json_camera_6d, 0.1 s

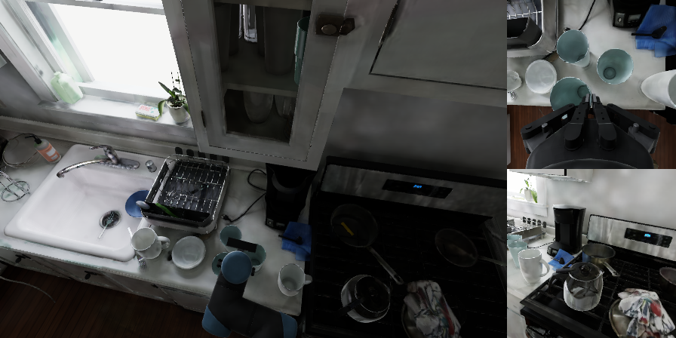R -62 344 919, -7 36 93, 97 24 -2, 5. Camera 1131, 0 -60 -80
{"arm": {"position": [-0.062, 0.344, 0.919], "rotation": [0.230, -0.902, 0.366, 0.970, 0.241, -0.016], "gripper": 0.005}}

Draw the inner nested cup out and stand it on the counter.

{"arm": {"position": [-0.063, 0.362, 0.942], "rotation": [0.231, -0.899, 0.373, 0.970, 0.243, -0.015], "gripper": 0.000}}
